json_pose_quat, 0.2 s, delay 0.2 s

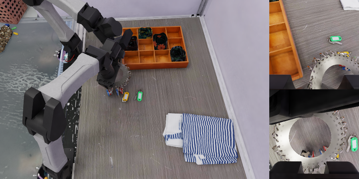R 201 26 98, 9 22 -97, 93 -38 1, 10. L 241 162 97, 48 -29 -83, -35 -93 12, 27. Camera 291 -361 832, 3 45 -89, 100 -7 0
{"right": {"position": [0.201, 0.026, 0.098], "rotation": [0.064, -0.824, -0.555, -0.100], "gripper": 0.010}, "left": {"position": [0.241, 0.162, 0.097], "rotation": [0.110, 0.942, -0.156, 0.275], "gripper": 0.027}}

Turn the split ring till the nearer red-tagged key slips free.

{"right": {"position": [0.202, 0.026, 0.095], "rotation": [0.065, -0.823, -0.556, -0.096], "gripper": 0.012}, "left": {"gripper": 0.000}}
